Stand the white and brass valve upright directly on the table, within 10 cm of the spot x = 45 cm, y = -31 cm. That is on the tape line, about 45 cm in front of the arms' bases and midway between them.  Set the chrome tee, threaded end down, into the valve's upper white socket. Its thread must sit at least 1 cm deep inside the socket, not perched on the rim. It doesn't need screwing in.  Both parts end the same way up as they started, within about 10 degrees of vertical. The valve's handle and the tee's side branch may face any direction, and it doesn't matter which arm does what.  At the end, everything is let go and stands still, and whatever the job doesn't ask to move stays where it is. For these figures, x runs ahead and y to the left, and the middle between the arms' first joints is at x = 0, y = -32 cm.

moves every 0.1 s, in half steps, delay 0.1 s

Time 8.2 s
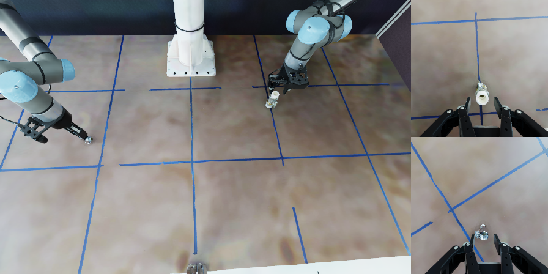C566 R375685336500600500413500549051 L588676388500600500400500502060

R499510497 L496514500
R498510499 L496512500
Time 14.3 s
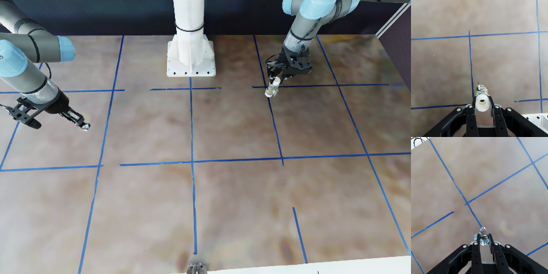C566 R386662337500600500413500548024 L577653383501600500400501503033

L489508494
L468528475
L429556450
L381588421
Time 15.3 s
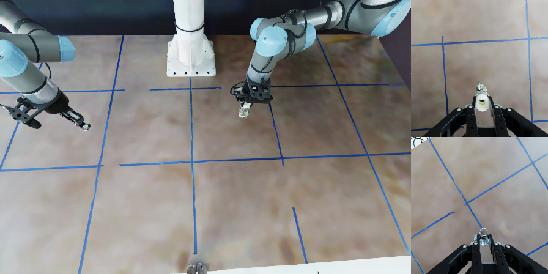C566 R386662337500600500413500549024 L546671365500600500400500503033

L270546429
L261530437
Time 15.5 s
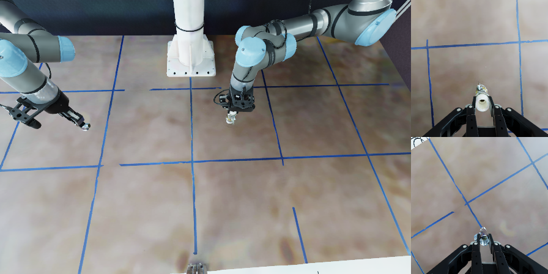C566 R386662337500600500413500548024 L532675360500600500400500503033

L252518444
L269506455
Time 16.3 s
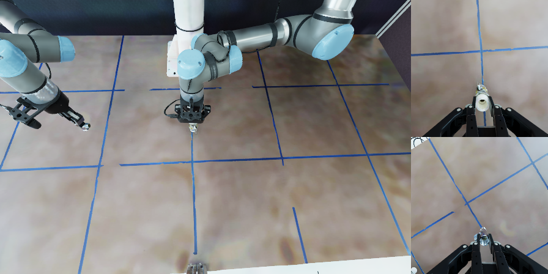C566 R386662337500600500413500549024 L493677350500600500400500503033

L495502502
L496502503
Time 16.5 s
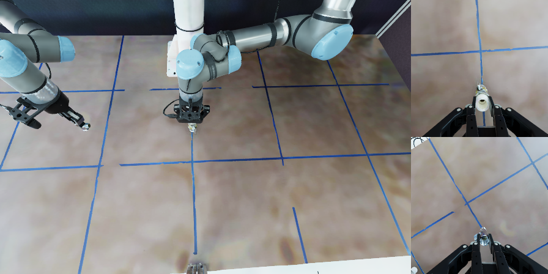C566 R386662337500600500413500549024 L492677350500600500400500503033

L496504503
L498504504
L499504502
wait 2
L499510502
L499516502
L499520502
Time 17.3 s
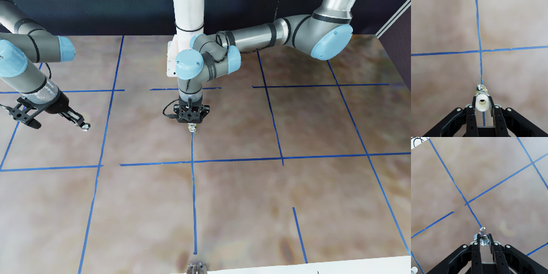C566 R386662337500600500413500549024 L492677350501600500400501503033

L499522502
L499520502
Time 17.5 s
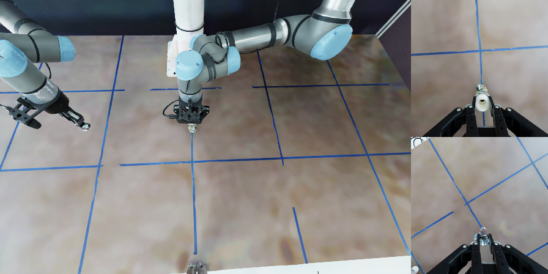C566 R386662337500600500413500549024 L492679351500600500400500503033

L500518500
L502514501
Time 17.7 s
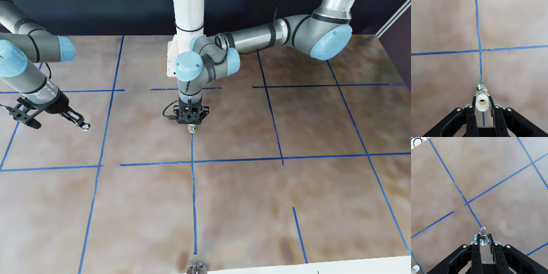C566 R386662337500600500413500549024 L492679351500600500400500503033

L502512501
L502508501
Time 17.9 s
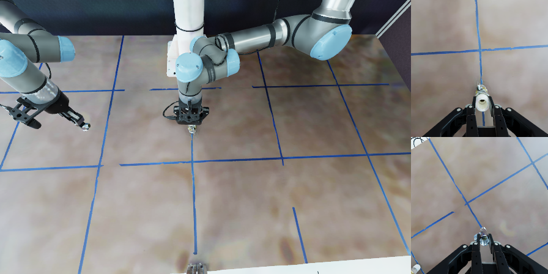C566 R386662337500600500413500549024 L492680350500600500400500503033

L502508501
L502506501500500500540
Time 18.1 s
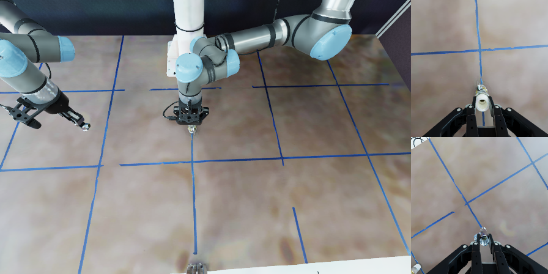C566 R386662337500600500413500549024 L492680350500600500400500503033

L502504501500500500540
L502504501500500500540
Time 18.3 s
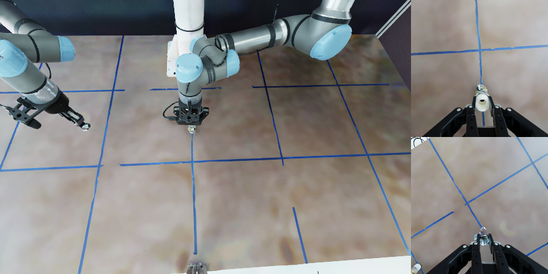C566 R386662337500600500413500549024 L492681350500600500400500503033

L504504502500500500540
L504482502500500500540
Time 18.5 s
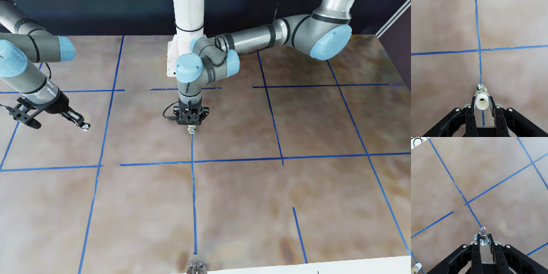C566 R386662337500600500413500549024 L492680350500600500400500503053

L504460502500500500536
L514418503500500500521
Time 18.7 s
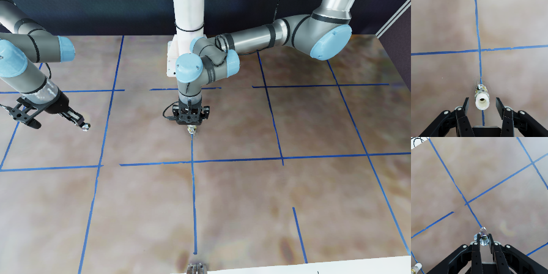C566 R386662337500600500413500548024 L492680351500600500400500503070

L527382501500500500515
L565366502500500500512
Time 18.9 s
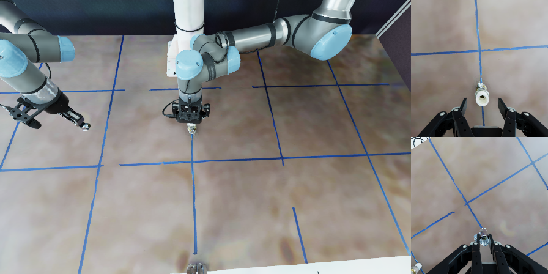C566 R386662337500600500413500548024 L492674351500600500400500503084

L598362504
L632368504
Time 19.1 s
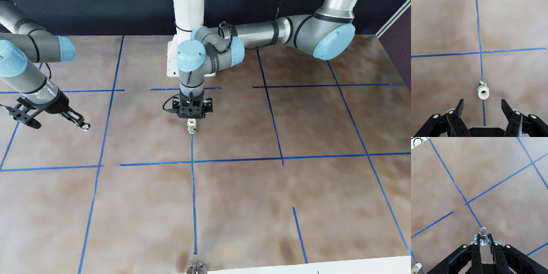C566 R386662337500600500413500548024 L494668351500600500400500503088

L612404504
L622408506
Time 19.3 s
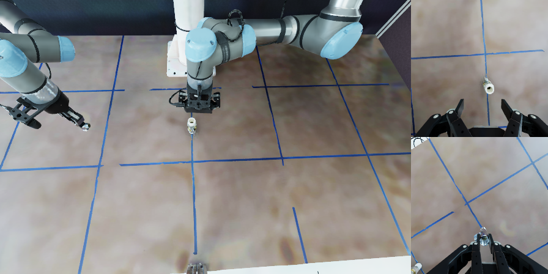C566 R386662337500600500413500548024 L501660351500600500400500503088

L631408506
L647400506
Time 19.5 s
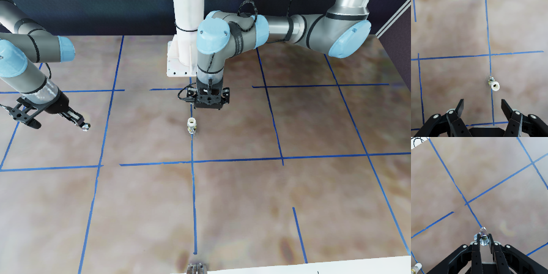C566 R386662337500600500413500548024 L508654351500600500400500503088

L621422505
L627416506
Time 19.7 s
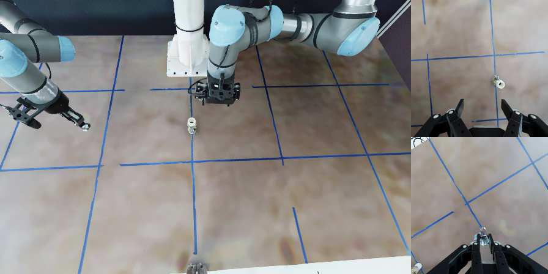C566 R386662337500600500413500548024 L516649351500600500400500503088

L633412507
L647402506
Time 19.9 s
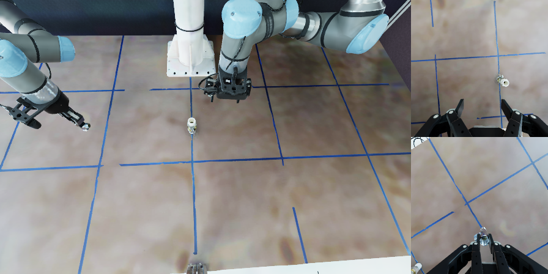C566 R386662337500600500413500548024 L525642352500600500400500503088

L618422505
L627418506
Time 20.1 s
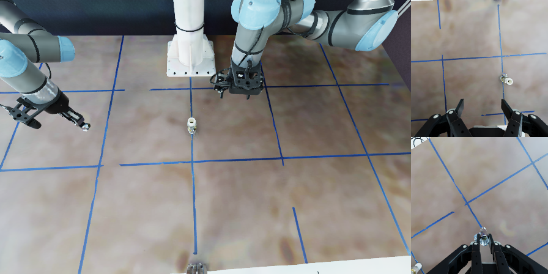C566 R386662337500600500413500549024 L532638352500600500400500503088

L591442504
L566458504
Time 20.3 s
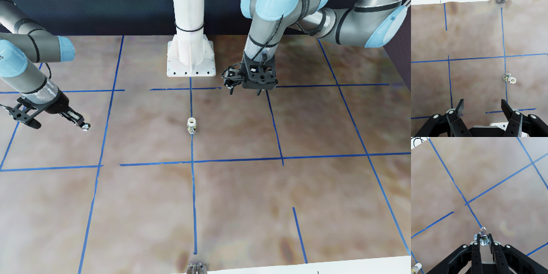C566 R386662337500600500413500549024 L539633352500600500400500503088

L539476503
L521488503
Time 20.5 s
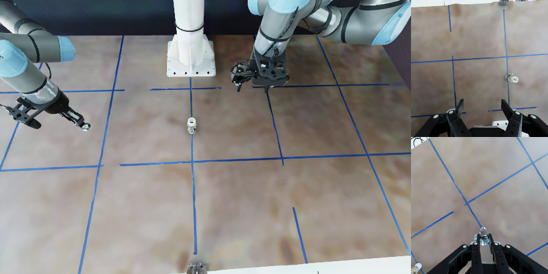C566 R386662337500600500413500549024 L543630352500600500400500503088

L511494501
L507498499
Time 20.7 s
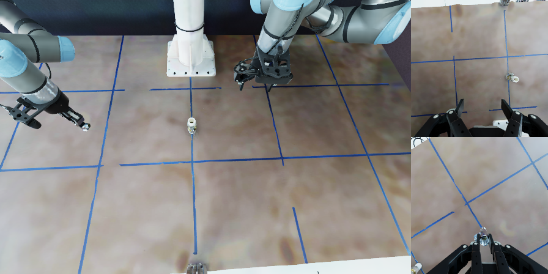C566 R386662337500600500413500549024 L545629353500600500400500503088

L504500500
hold
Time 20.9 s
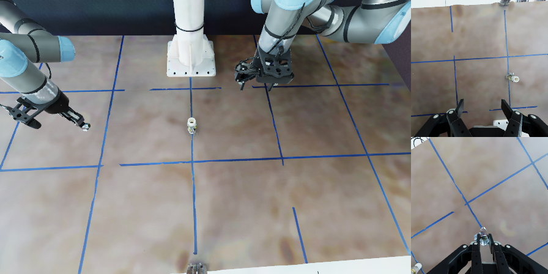C566 R386662337500600500413500549024 L545629353500600500400500503088

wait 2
R515504497
R558512491
R623522483501498503490
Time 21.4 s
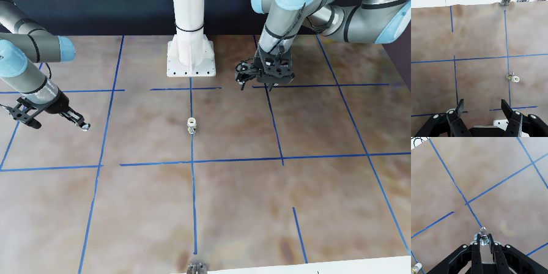C566 R386662337500600500413500548024 L545629353500600500400500503088

R703532479
R782534486
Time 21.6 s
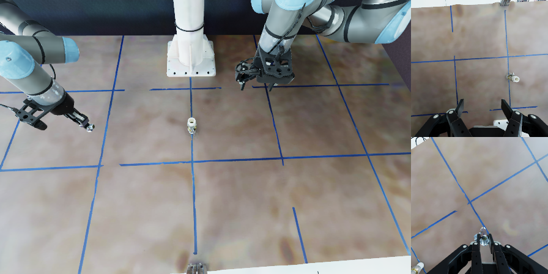C566 R392663336500600500412500548024 L545629353500600500400500503088

R741526493
R791520514
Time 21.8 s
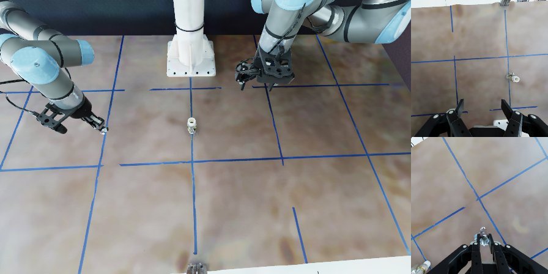C566 R407665335499600500412499548024 L545629353500600500400500503088

R717512516
R771502539
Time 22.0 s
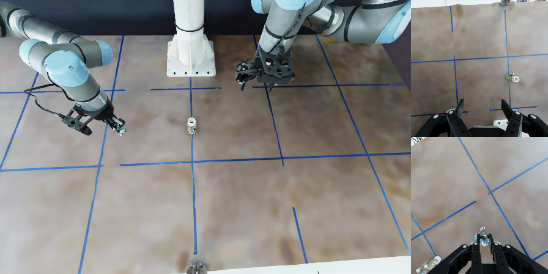C566 R427667335499600501412499548024 L545629353500600500400500503088

R706498536
R759486560
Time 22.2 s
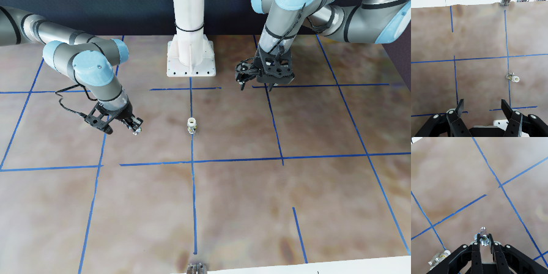C566 R437667337499600501412499548024 L545629353500600500400500503088

R699486550
R738474574
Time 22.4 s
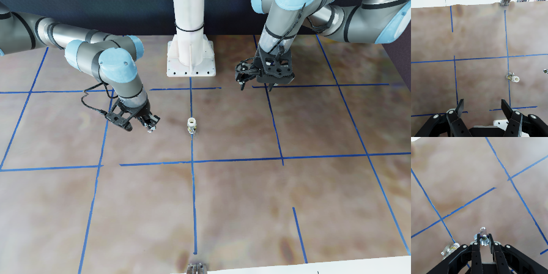C566 R451667340499600501412499548024 L545629353500600500400500503088

R752462590
R702466577
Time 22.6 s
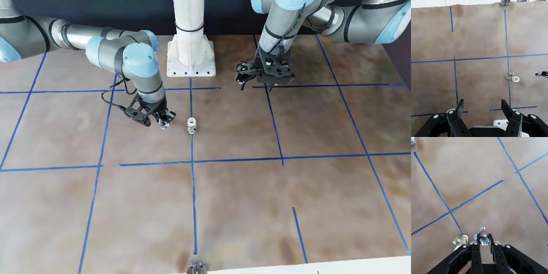C566 R465666343499600501412499548024 L545629353500600500400500503088

R693460581499502497490
R649466566
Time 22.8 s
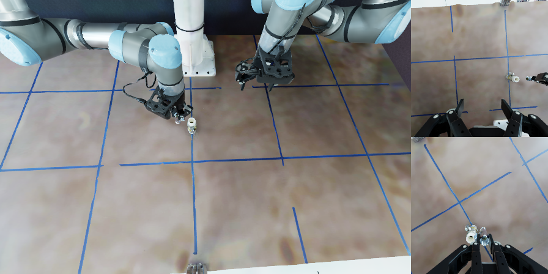C566 R479663348499600501412499548024 L545629353500600500400500503088

R602476547
R563484530
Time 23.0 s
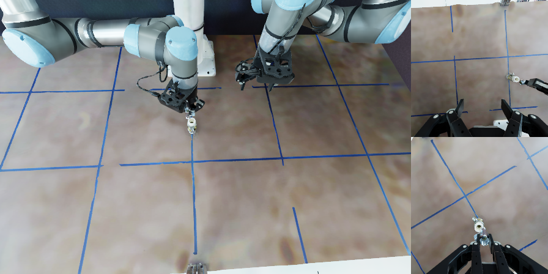C566 R488661353500600500412500548024 L545629353500600500400500503088

R534492517
R516496509
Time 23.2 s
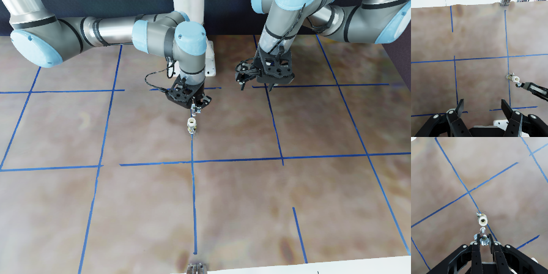C566 R493660355500600500412500548024 L545629353500600500400500503088

R509498505
R504500502
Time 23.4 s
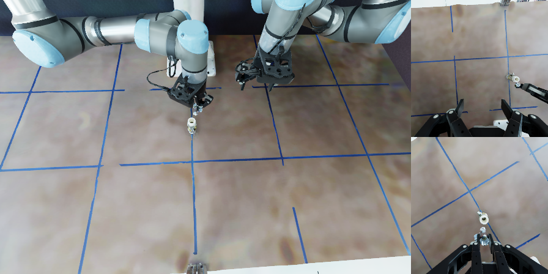C566 R494660355500600500412500548024 L545629353500600500400500503088

hold
hold
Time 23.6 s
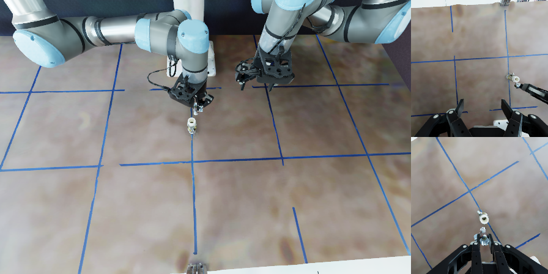C566 R494660355500600500412500548024 L545629353500600500400500503088

hold
R496502495
R492504489
R488506484
R484508480
R480510478
R480512478
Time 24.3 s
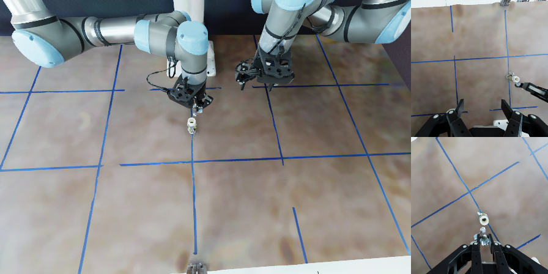C566 R493660354500600500412500548024 L545629353500600500400500503088

R480514478
R480516478
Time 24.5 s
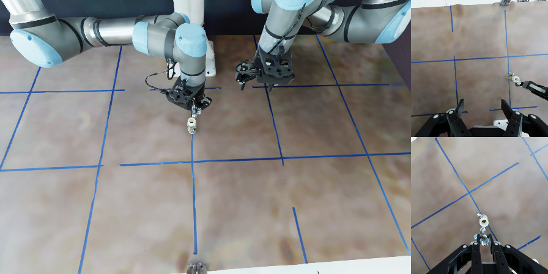C566 R493661353500600500412500548024 L545629353500600500400500503088

R483518481
R484520484
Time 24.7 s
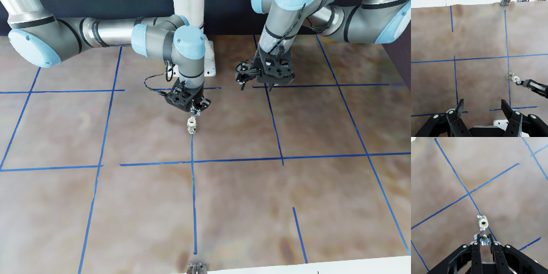C566 R492662352500600500412500548024 L545629353500600500400500503088

R488518489
R490518492
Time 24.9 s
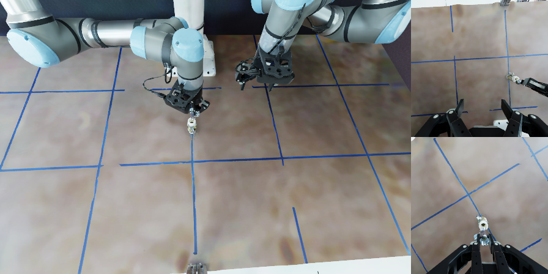C566 R491663351500600500412500548024 L545629353500600500400500503088

R494516494
R496516495
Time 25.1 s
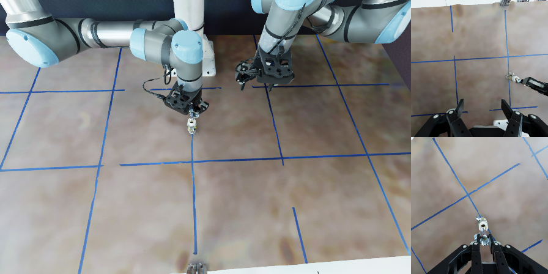C566 R490664351500600500412500548024 L545629353500600500400500503088

R496516495
R496514498
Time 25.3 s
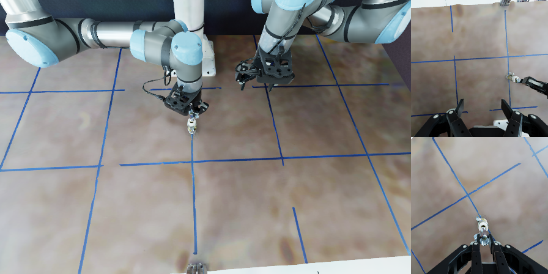C566 R490665351500600500412500548024 L545629353500600500400500503088

R496514498
R498514499
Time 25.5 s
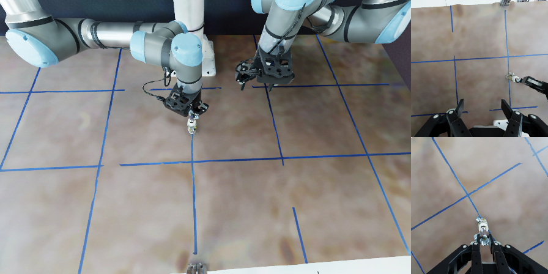C566 R490665350500600500412500548024 L545629353500600500400500503088

R497514501
R497512501
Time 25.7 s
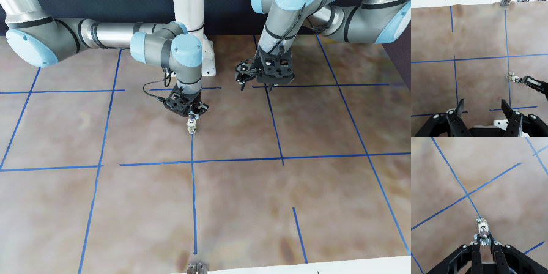C566 R490666350500600500412500548024 L545629353500600500400500503088

R497512501
R498512499
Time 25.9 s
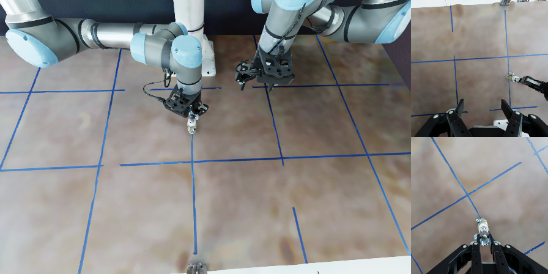C566 R490667350500600500412500548024 L545629353500600500400500503088

R498512499
R498512499
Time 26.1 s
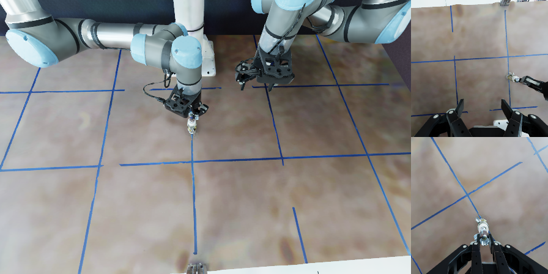C566 R490667350500600500412500548024 L545629353500600500400500503088

R498510499
R497510501
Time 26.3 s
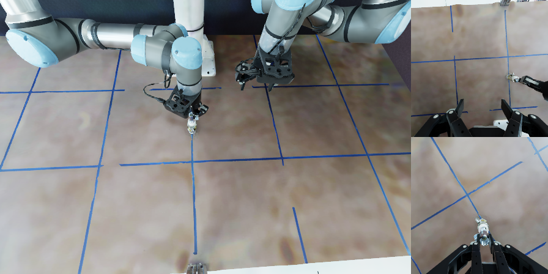C566 R490668350500600500412500548024 L545629353500600500400500503088

R497510501
R497510501
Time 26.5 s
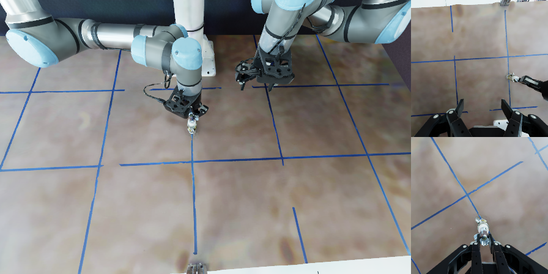C566 R490668350500600500412500548024 L545629353500600500400500503088

R497512501
R498510499
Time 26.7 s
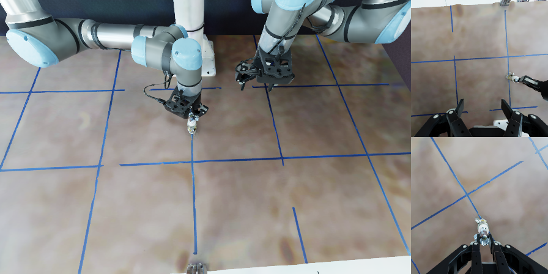C566 R490669350500600500412500548024 L545629353500600500400500503088

R498510499
R498510499
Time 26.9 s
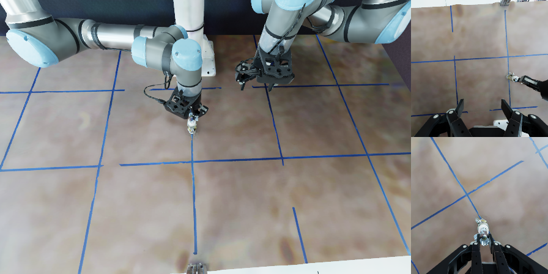C566 R490669350500600500412500548024 L545629353500600500400500503088

R497510501
R497508501
